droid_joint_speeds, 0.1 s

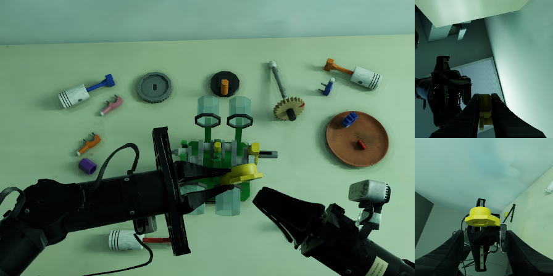R joints 55 45 -26 -7 -19 84, 165 -62 370, 56 82 10, 25 -4 -97, 51. L joints -32 67 -49 -86 43 -69, 196 -3 361, 23 -95 -20, 95 18 26, 15. Camera 18 12 855, 44 0 -90, -2 -100 -1

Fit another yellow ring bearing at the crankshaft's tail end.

[0.04, 0.02, 0.00, 0.10, -0.02, -0.09, 0.49, 0.00, 0.00, 0.00, 0.00, 0.00, 0.00, 1.00]
